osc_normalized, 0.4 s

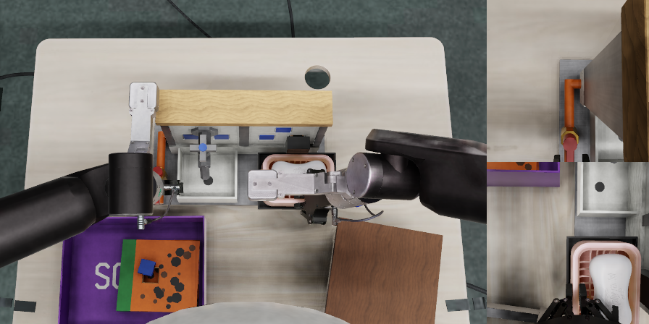R 332 -100 95, 6 34 -94, 100 -1 6, 9. L 363 147 59, 20 0 -98, 1 -100 1, 29. Camera 145 -1 1092, 25 0 -97, -1 -100 0

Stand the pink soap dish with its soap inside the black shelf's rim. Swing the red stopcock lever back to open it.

[0.001, -0.003, 0.005, 0.000, 0.000, 0.000, 0.37, -0.002, 0.001, 0.000, -0.001, 0.001, 0.001, 0.14]
